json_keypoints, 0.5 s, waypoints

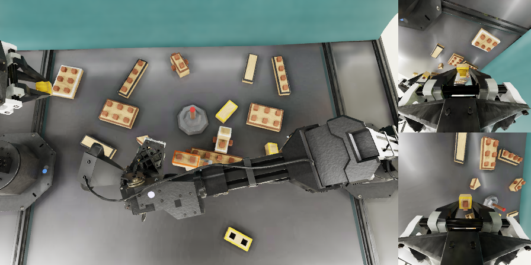R -8 106 86, 40 12 -91, 88 -33 35, 30. L 174 352 146, 10 -44 -89, 97 25 -2, 30. Camera -120 -7 704, 29 -2 -96, -3 -100 1
{"right": {"points": [-56.2, 91.2, 195.1, -30.1, 113.9, 77.4, 14.1, 97.5, 94.8]}, "left": {"points": [162.4, 405.6, 252.7, 198.8, 358.7, 145.5, 150.0, 346.1, 146.2]}}

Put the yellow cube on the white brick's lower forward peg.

{"right": {"points": [-52.6, 70.5, 221.7, 17.6, 84.5, 124.9, 31.5, 90.5, 138.0]}, "left": {"points": [162.6, 404.1, 254.0, 184.0, 353.0, 147.0, 164.6, 348.2, 147.3]}}
